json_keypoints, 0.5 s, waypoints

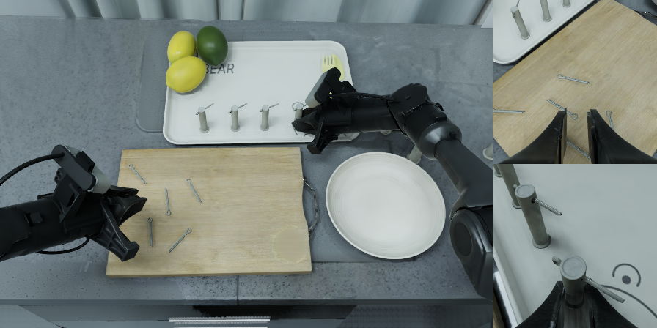R 504 -73 25, 34 70 -63, 90 -43 1, 13. L 277 181 139, 54 -52 -66, -69 -72 -1, 12. Camera 5 11 705, 51 2 -86, 3 -100 -1
{"right": {"points": [463.2, -156.7, 100.6, 489.2, -65.9, 24.8, 518.6, -79.9, 25.0]}, "left": {"points": [211.4, 242.6, 218.0, 265.6, 169.1, 138.5, 287.9, 192.4, 138.7]}}

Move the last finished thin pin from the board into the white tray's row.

{"right": {"points": [462.3, -155.1, 108.7, 495.1, -66.6, 33.9, 513.1, -75.2, 34.3]}, "left": {"points": [212.4, 242.9, 216.8, 266.5, 169.4, 137.2, 288.7, 192.7, 137.3]}}
